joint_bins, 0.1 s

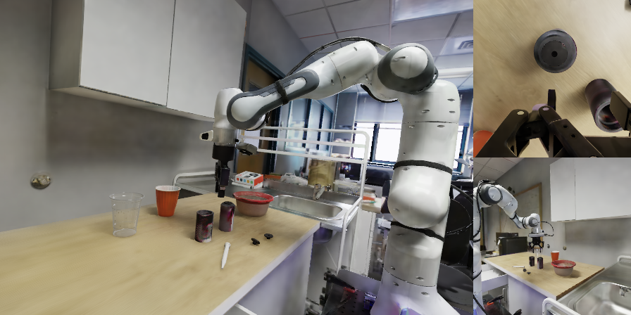R joints -12 1 25 -118 -3 121 -32, 545 114 292, 3 -2 -100, -73 69 -3, 61. Camera 85 741 464, 54 -84 -6, -83 -54 9

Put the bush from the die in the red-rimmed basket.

126 128 126 127 128 129 143 119
